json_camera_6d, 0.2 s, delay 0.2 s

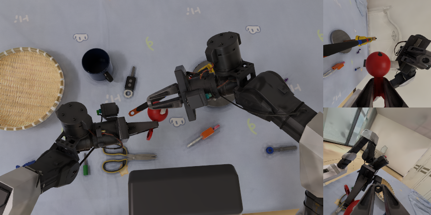R -18 -12 664, -95 25 19, -30 -90 -31, 14. L -21 43 726, 97 -16 16, 13 -19 -97, 15. Camera 1002, 0 -23 -97
{"right": {"position": [-0.018, -0.012, 0.664], "rotation": [-0.089, 0.354, -0.931, -0.302, -0.900, -0.314], "gripper": 0.014}, "left": {"position": [-0.021, 0.043, 0.726], "rotation": [-0.182, -0.970, 0.163, 0.132, -0.189, -0.973], "gripper": 0.015}}

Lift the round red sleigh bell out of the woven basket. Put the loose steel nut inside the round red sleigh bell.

{"right": {"position": [-0.030, -0.011, 0.683], "rotation": [-0.101, 0.346, -0.933, -0.299, -0.905, -0.303], "gripper": 0.000}, "left": {"position": [-0.021, 0.043, 0.726], "rotation": [-0.181, -0.970, 0.164, 0.132, -0.189, -0.973], "gripper": 0.000}}
